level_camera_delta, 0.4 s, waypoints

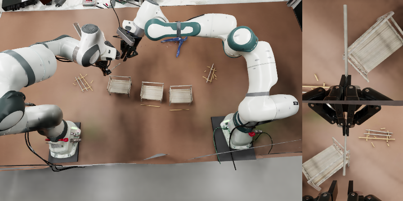R -163 955 618, -49 77 -41, -67 -3 74, 20. L -270 972 521, -4 100 -8, 66 -4 -75, 3. Camera 1145, 0 94 34, 100 0 0

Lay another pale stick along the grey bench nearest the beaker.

R477514478500500500501 L499500500500500500497
